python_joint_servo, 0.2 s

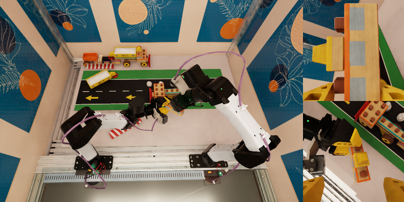R joints 40 74 96 -82 -1 0, 208 -130 303, 37 33 -87, 65 -76 -2, 66. L joints -51 96 42 46 21 71, 250 -92 173, 31 -94 -14, -40 1 -92, 43. Camera -166 -1 943, 50 -1 -87, -1 -100 0
right.servo_j([0.698, 1.293, 1.682, -1.436, -0.014, 0.000])
right.gripper.move(0.066)
left.servo_j([-0.888, 1.684, 0.729, 0.804, 0.366, 1.240])
left.gripper.move(0.043)

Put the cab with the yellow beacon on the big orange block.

right.servo_j([0.672, 1.372, 1.731, -1.540, -0.074, -0.087])
right.gripper.move(0.065)
left.servo_j([-0.866, 1.675, 0.705, 0.952, 0.440, 1.332])
left.gripper.move(0.000)
